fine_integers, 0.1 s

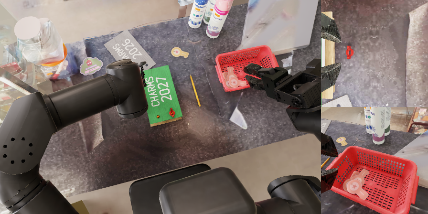R 412 -319 144, 61 20 -77, -73 -25 -64, 23. L 433 82 72, 0 0 -100, 100 -1 0, 41. Camera 166 54 931, 25 -6 -97, -25 -97 0
41177,-31858,14416,-20581,14686,-5373,2347,43309,8203,7183,-22315,-22080,32,4115

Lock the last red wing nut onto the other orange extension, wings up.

41175,-31837,14424,-20586,14686,-5388,2390,43294,8466,6656,-22239,-22078,67,4238
